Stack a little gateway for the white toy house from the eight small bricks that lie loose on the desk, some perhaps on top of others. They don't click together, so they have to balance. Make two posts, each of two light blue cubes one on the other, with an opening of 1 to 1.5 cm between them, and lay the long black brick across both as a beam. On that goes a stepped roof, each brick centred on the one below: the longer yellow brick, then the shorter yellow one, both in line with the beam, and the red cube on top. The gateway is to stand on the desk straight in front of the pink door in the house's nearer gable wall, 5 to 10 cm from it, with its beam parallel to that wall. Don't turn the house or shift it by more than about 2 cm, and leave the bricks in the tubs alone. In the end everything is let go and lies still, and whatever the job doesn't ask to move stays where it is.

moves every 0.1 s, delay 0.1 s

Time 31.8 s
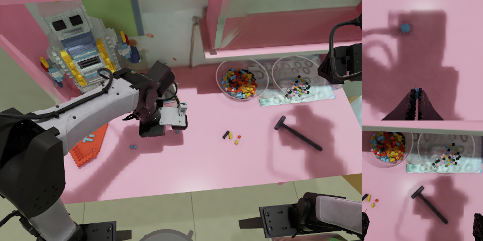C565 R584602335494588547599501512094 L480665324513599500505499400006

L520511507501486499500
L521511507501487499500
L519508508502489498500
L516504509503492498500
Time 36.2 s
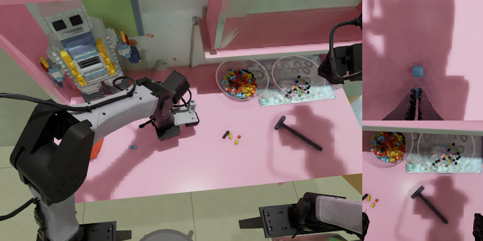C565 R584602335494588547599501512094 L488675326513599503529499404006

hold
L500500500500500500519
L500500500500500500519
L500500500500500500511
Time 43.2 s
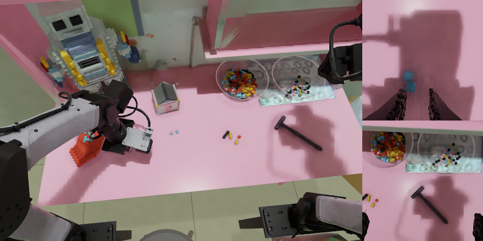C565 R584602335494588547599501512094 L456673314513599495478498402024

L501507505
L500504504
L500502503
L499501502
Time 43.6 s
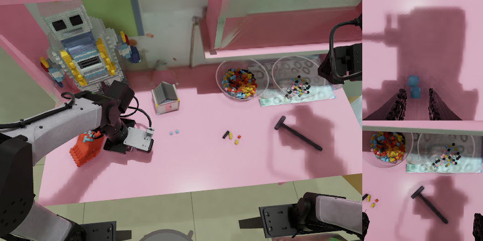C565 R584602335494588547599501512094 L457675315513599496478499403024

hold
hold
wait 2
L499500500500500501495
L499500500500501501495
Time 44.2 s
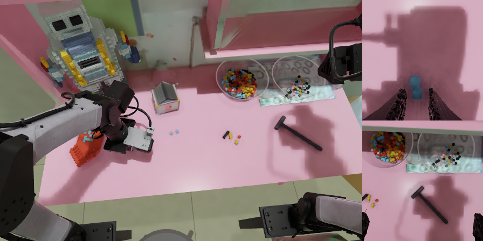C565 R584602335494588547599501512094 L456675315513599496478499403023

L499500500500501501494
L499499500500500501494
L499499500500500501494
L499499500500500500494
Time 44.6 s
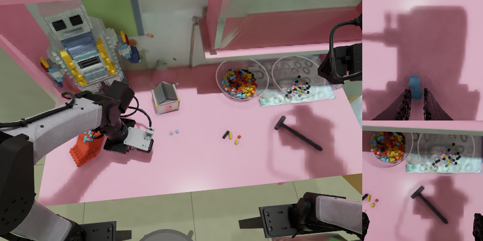C565 R584602335494588547599501512094 L456676315513599496477499403014

L500499500500500500495
L500499500500500500495
L500499500500500500495
L500499500500500500495
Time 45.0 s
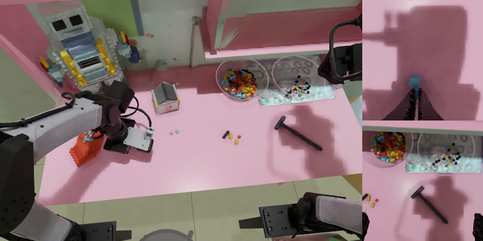C565 R584602335494588547599501512094 L456676315513599496477499403006

L500499500500500500495
L500499500500500500495
L500499500500500500507
hold
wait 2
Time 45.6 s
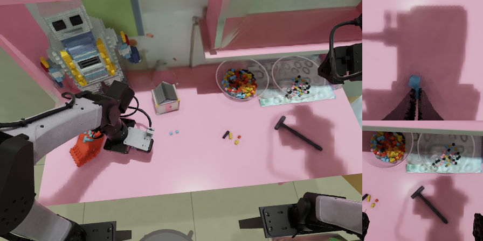C565 R584602335494588547599501512094 L456676315513599496477499403006

L500495500
L500490500
L500484500
L500479501
L507473503501496500500
L513468504502491499500
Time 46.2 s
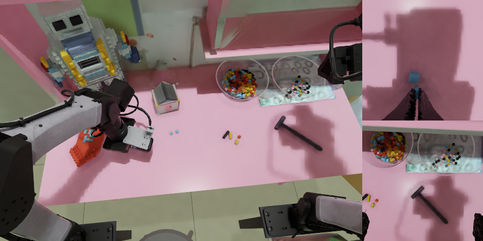C565 R584602335494588547599501512094 L456673315512599494477497403006

L526468508502486499500
L536472508502482499500
L536479506501483500500
L536491506499482500500
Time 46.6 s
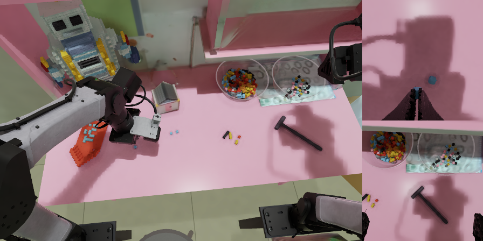C565 R584602335494588547599501512094 L464665319514599499487501401006

L536500506497481501500
L539504508497481501500
L532502506498485501500
L527503506499485500500
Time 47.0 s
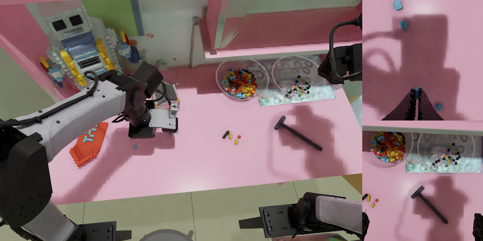C565 R584602335494588547599501512094 L475664323513599500501500400006

L522506505499485501500
L523508505499486501500
L522507505500487500500
L520506505501489500500
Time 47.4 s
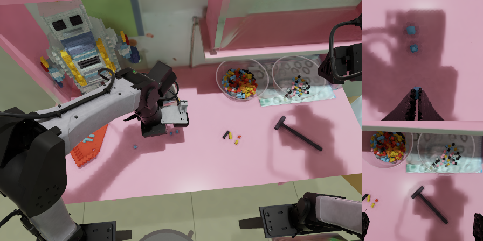C565 R584602335494588547599501512094 L481665324512599500512499401006

L515503505501491499500
L514504506502493499500
L513506505502493499500
L514508506502493498500
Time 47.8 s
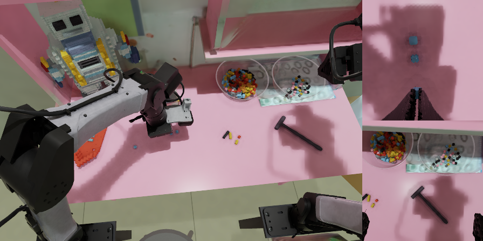C565 R584602335494588547599501512094 L483667324511599500520497402006

L515509506503493498500
L515509508503493498500
L514506507503495498500
L513505506503496498500
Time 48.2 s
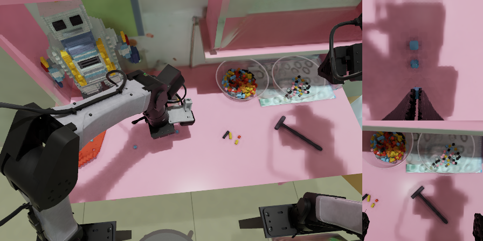C565 R584602335494588547599501512094 L484669324511599499525497403006

L512502506504498497500
L512501506504498497500
L512501506504499497500
L511501505503499498500
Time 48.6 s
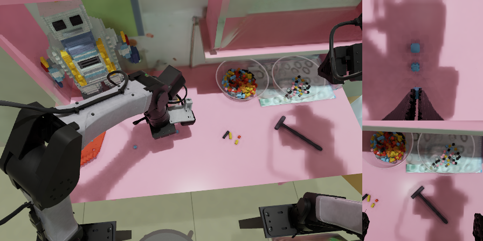C565 R584602335494588547599501512094 L485669325511599500527497404006

L509501504503499498500
L506501503
L503501503
hold
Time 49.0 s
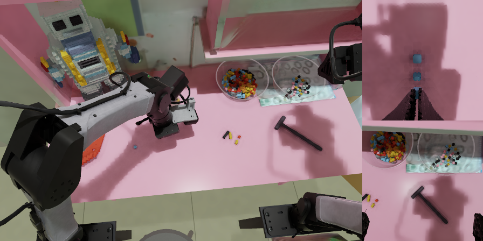C565 R584602335494588547599501512094 L487669326513599503527499404006

hold
hold
L499501499
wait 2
L500504499
L501506500
L501507500
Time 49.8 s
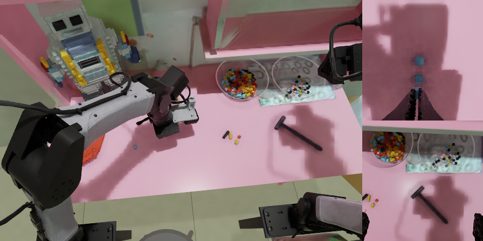C565 R584602335494588547599501512094 L487670326513599503528500404006

L501507499
L501507499
L500506498
L499507497
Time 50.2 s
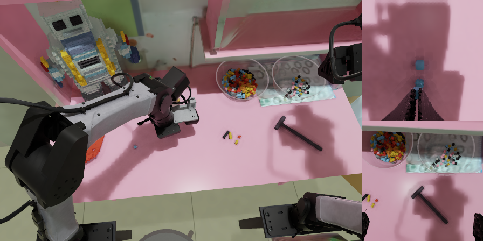C565 R584602335494588547599501512094 L488671327513599504528500404006

L498507497
L497507496
L497507496
L497506496
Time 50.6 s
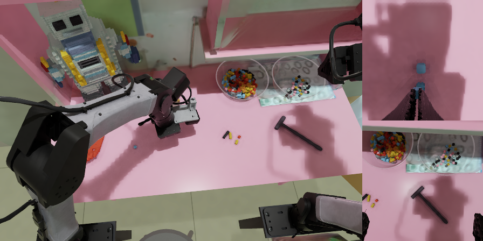C565 R584602335494588547599501512094 L488672327513599504528500404006

L497505496
L497505496
L497505496
L498504497
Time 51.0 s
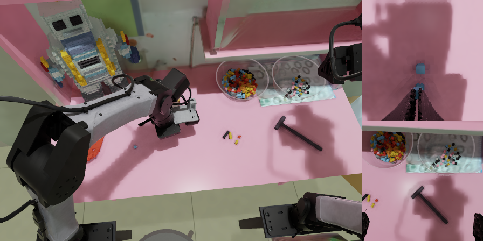C565 R584602335494588547599501512094 L488673327513599504528500404006

L499502498
L499501499
hold
hold
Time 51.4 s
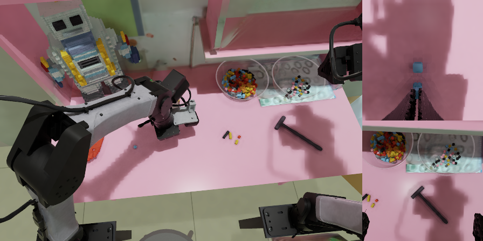C565 R584602335494588547599501512094 L488673326513599503528500404006

hold
L500500500499500500519
L500501500499500500519
L500500500500500500511
hold
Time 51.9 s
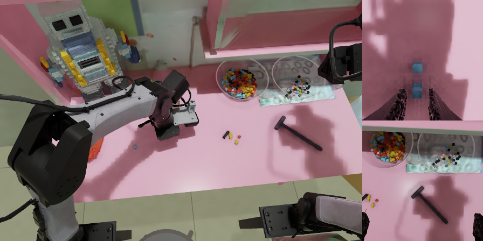C565 R584602335494588547599501512094 L488674326512599503528499404024

L500498501
L501498501
L501498501
L501498501
L501498501
L501498501
L501498501
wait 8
L500491501
L501484501
L500474500
L498467498
L492468494499495501500
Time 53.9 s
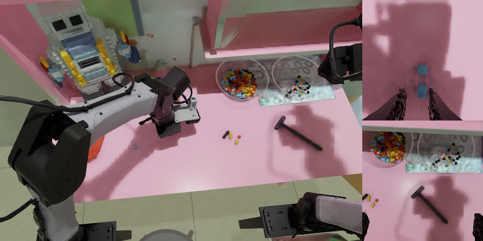C565 R584602335494588547599501512094 L489671328513599504528500404024

L488468491499490501500
L478472487499483501500
L471476486499478501500
L460484482498474501500
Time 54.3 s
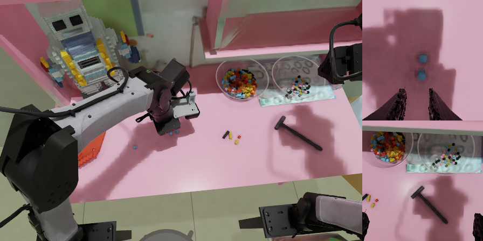C565 R584602335494588547599501512094 L487663327514599506536500407024

L453492479497473502500
L449499481498471502500
L451501484499471501500
L457505487501473500500
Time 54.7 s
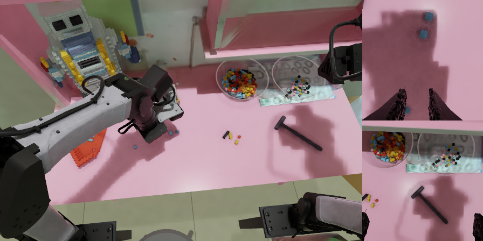C565 R584602335494588547599501512094 L475661319510599506558499419024

L464507492502475499500
L472508496503479499500
L482504500503486499500
L487505502503487499500
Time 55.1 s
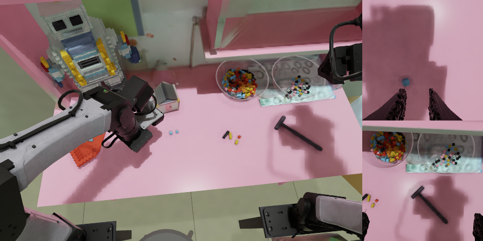C565 R584602335494588547599501512094 L465664315508600506575498434024

L488506502503487499500
L487508500503486500500
L487507500503487500500
L489504501503488499500
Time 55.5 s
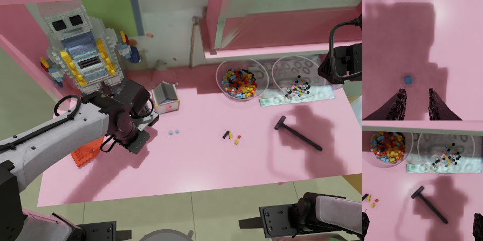C565 R584602335494588547599501512094 L463667314507600507582499442024

L490504502503489499500
L491505502503488499500
L492507502503488500500
L493505502503490500500
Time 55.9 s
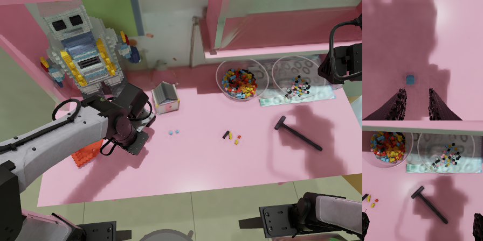C565 R584602335494588547599501512094 L462669313506599508587499450024

L493502502503493500500
L494501501502496500500
L494501500502497500500
L494501500
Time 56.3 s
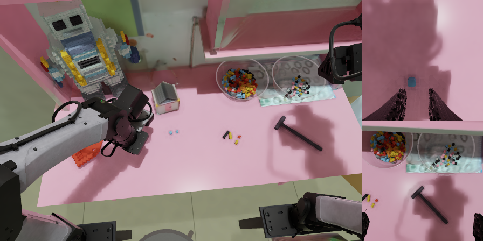C565 R584602335494588547599501512094 L462670314506599509589499455024

L493501500
L494499500
L496497502
L499498502
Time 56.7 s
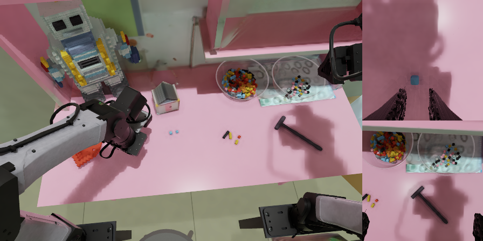C565 R584602335494588547599501512094 L460670314505599510590500457024

hold
hold
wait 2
L499505500
L499508502
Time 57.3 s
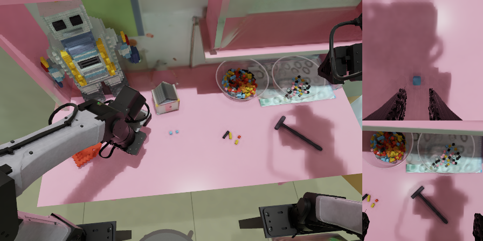C565 R584602335494588547599501512094 L460670314506599512590500457024

L499508502
L500510502
L500512501
L500513500
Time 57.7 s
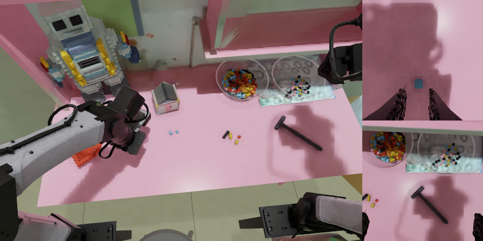C565 R584602335494588547599501512094 L460671315506599513591500458024

L500513499
L500513499
L500513498497501502500
L500512499497501502500
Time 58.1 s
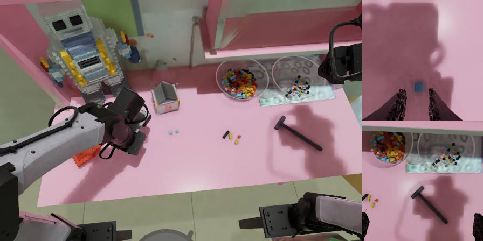C565 R584602335494588547599501512094 L460672315507599514591500458024

L500512498497501502500
L500511498
L500510498
L500510498497501501500
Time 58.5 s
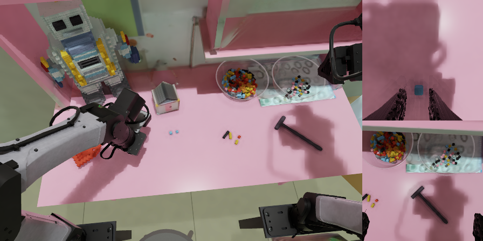C565 R584602335494588547599501512094 L460673315506599513591500458024

L500510497497501501500
L499510497497501501500
L499509497
L500505498
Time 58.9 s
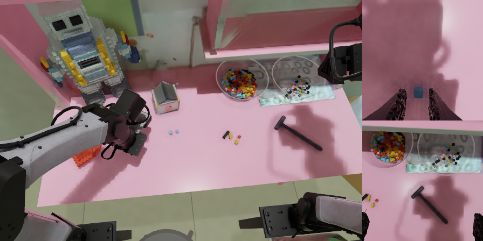C565 R584602335494588547599501512094 L460675315506599512591500458024

hold
hold
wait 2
L500500499500500500495
L500500499500500500495
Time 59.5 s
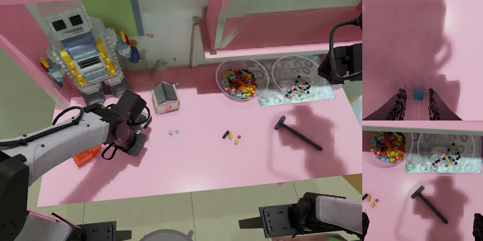C565 R584602335494588547599501512094 L460675315505599511591500458023

L500500500500500500494
L501499500500500500494
L501499500500500500494
L501499500500500500494
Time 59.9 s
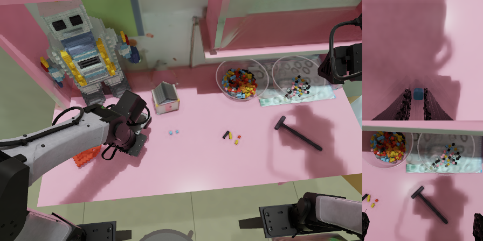C565 R584602335494588547599501512094 L460676314505599511591500458014

L501499500500500500495
L501499500500500500495
L501499500500500500495
L501499501500500500495
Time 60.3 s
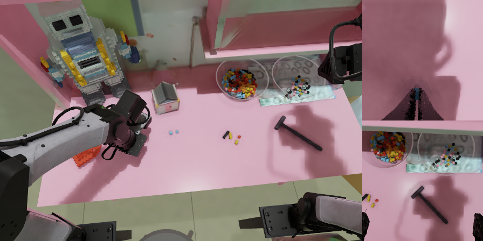C565 R584602335494588547599501512094 L460676314505599511591500458006

L501499501500500500495
L501499501500500500495
L501499501501500500507
L501499501
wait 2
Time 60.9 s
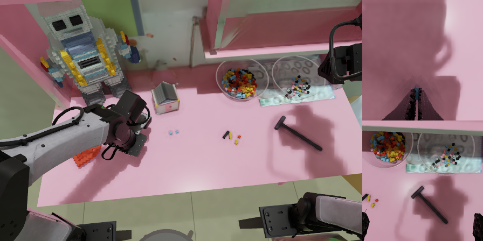C565 R584602335494588547599501512094 L460676314505599511591500458006

L500492501
L500484501
L503477503500505500500
L505472503500510500500
L514471503500518500500
L520473501499523500500
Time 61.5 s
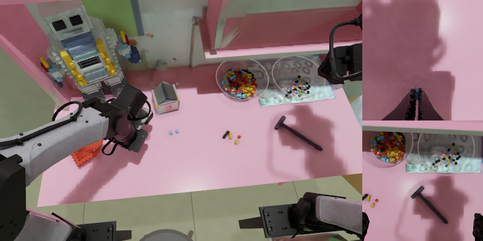C565 R584602335494588547599501512094 L461671317506599512589501454006

L530477502499527501500
L538484502497529501500
L527494497495522502500
L527499496495521501500
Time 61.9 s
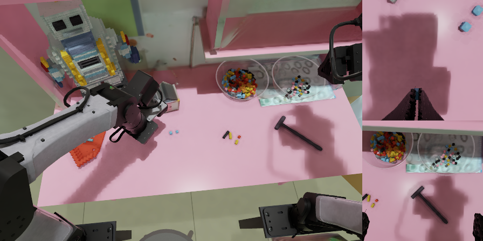C565 R584602335494588547599501512094 L471664323508599515576503435006

L530499497495522501500
L527499498496519500500
L530501498496520500500
L526503497495519500500
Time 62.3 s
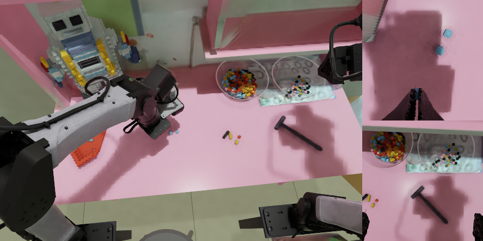C565 R584602335494588547599501512094 L479664325509599512563504423006

L528503499496519500500
L520503495496514500500
L515504493495514500500
L514505493495514500500
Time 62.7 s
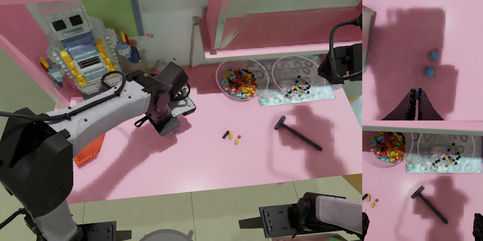C565 R584602335494588547599501512094 L486665328510599510551504414006

L515506495496515500500
L514506493496514500500
L513505492496513500500
L511505493496512499500
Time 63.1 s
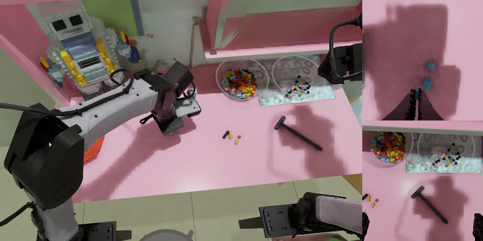C565 R584602335494588547599501512094 L489667329511599509542504409006

L509507492496512499500
L507508492496512499500
L507507492496510499500
L507504493496508499500
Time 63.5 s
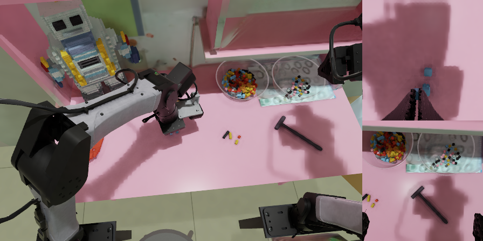C565 R584602335494588547599501512094 L490668329510599507534503406006

L507502494497506498500
L507500494497504498500
L507500494497504498500
L507500494497503498500
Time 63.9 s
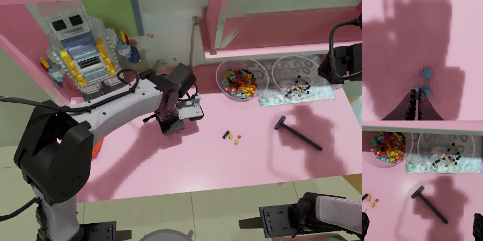C565 R584602335494588547599501512094 L491669329511599506530503405006

L505500494497503499500
L503501494497502500500
L500501496
L498501497
